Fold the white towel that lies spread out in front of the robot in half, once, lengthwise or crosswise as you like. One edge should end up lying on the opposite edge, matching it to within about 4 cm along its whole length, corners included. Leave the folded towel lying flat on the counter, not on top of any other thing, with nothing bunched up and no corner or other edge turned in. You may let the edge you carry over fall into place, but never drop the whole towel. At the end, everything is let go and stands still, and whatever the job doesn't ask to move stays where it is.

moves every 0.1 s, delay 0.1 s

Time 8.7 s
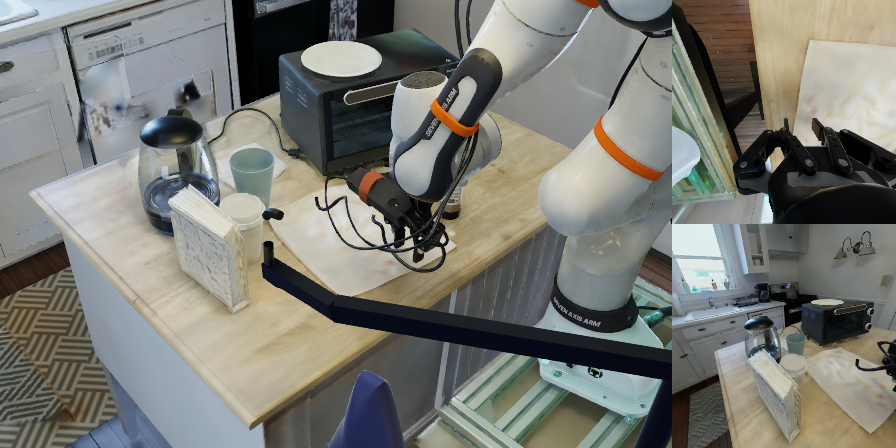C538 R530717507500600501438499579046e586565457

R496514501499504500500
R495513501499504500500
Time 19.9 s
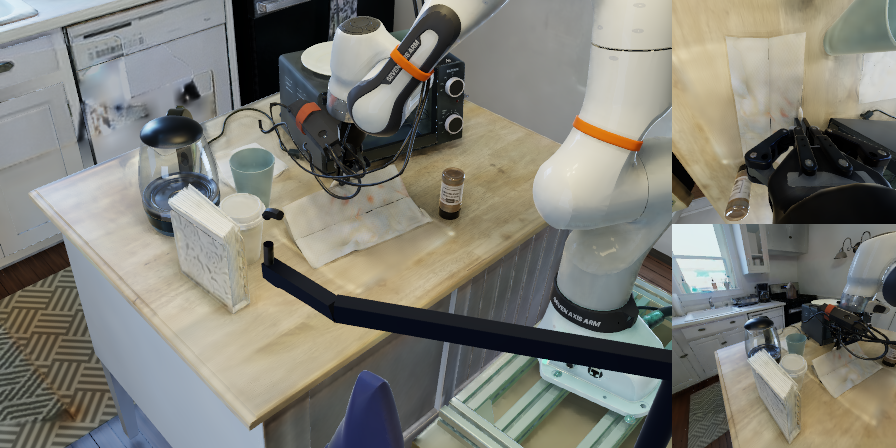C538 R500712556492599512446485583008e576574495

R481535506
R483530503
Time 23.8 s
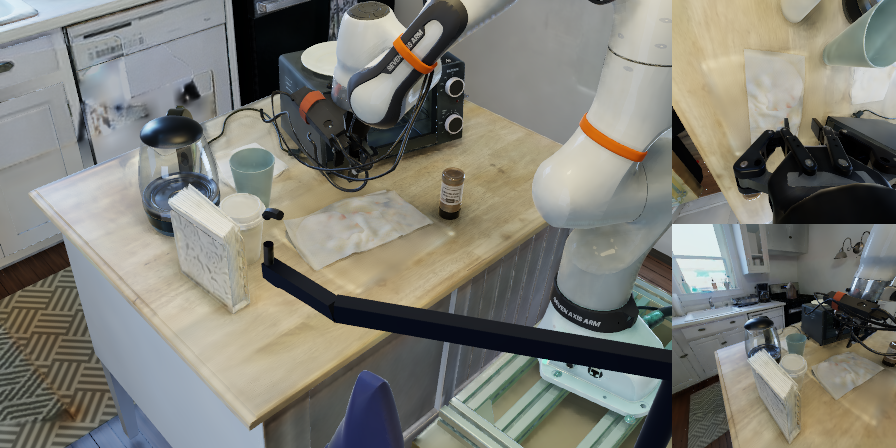C538 R502701549490599514445483582044e580568480

hold
hold
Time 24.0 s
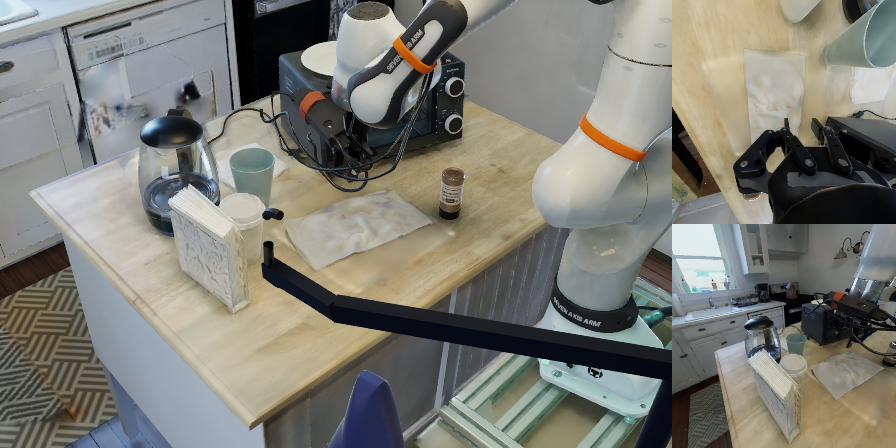C538 R502701549490599514445483582044e580568480

hold
hold
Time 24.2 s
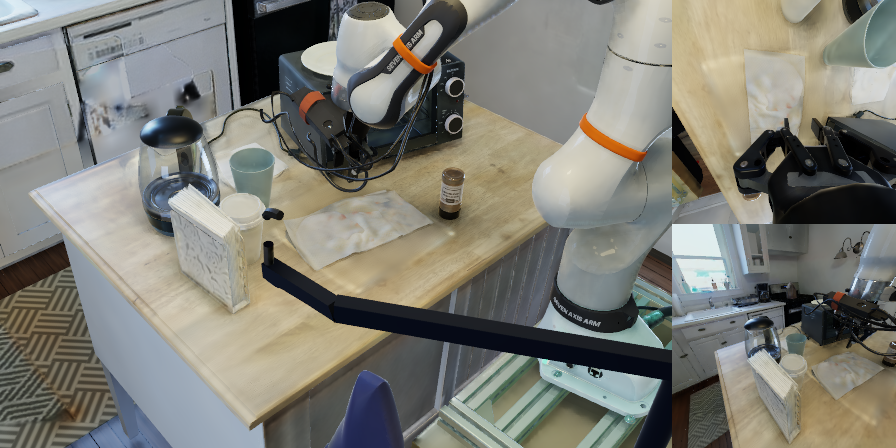C538 R502701549490599514445483582044e580568480

hold
hold
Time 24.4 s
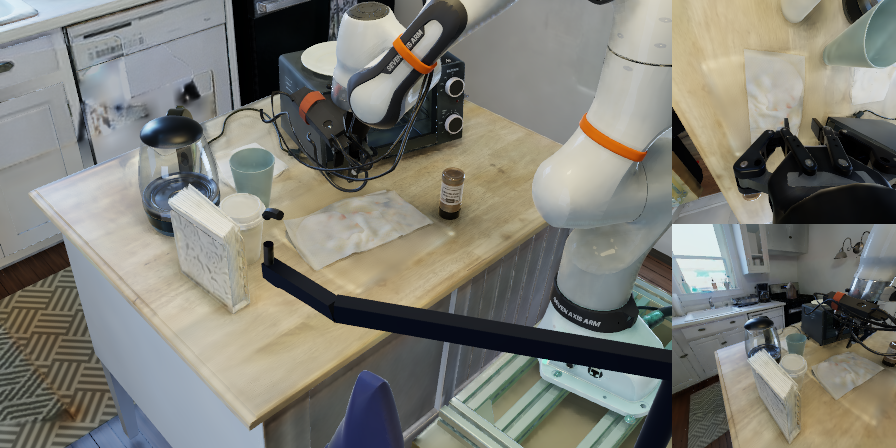C538 R502701549490599514445483582044e580568480

hold
hold
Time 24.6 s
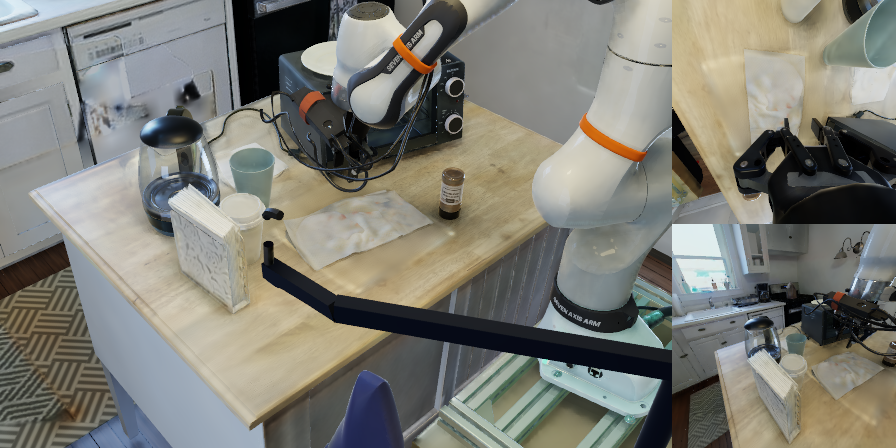C538 R502701549490599514445483582044e580568480

hold
hold
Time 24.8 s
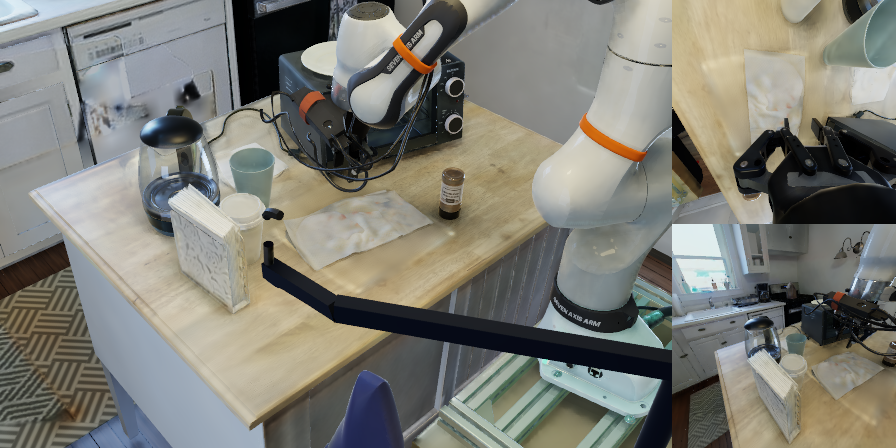C538 R502701549490599514445483582044e580568480

hold
hold
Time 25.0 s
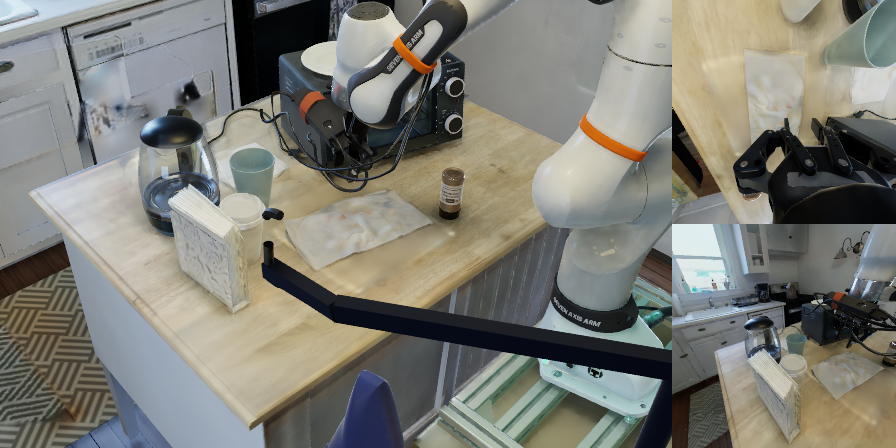C538 R502701549490599514445483582044e580568480

done
